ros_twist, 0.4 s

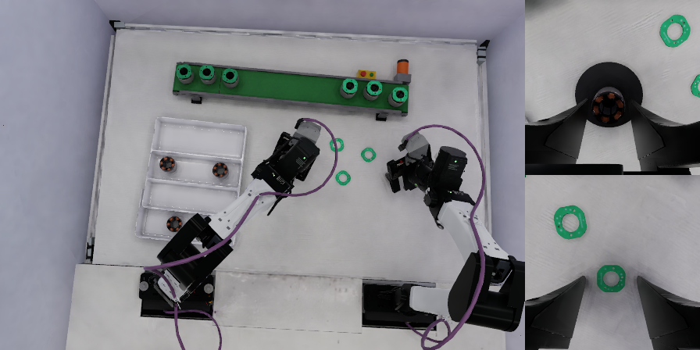R 359 -302 18, 56 31 -77, 49 -87 1, 72. L 372 2 37, 58 -26 -77, -41 -91 0, 56. Camera 159 77 1064, 15 1 -99, 5 -100 0

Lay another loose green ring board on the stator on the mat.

right_twist: {linear: {x: -0.001, y: 0.002, z: 0.000}, angular: {x: 0.01, y: 0.00, z: 0.01}}
right_gripper: {position: 0.018}
left_twist: {linear: {x: -0.051, y: 0.022, z: 0.124}, angular: {x: -0.01, y: -0.01, z: 0.00}}
left_gripper: {position: 0.056}
